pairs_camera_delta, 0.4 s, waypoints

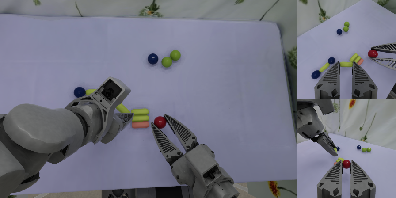R 34 66 549, -49 -58 65, 84 -53 15, 33. L -74 28 565, 20 -8 98, 75 65 -10, 51. Camera 622, 5 -21 -98

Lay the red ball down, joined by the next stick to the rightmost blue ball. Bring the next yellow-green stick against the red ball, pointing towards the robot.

R: position x=-50 y=+19 z=-7 rotation rx=+0.3 ry=+0.2 rz=+3.0 grip=-7 | L: position x=-14 y=+1 z=-3 rotation rx=-0.6 ry=+2.2 rz=+10.7 grip=-11
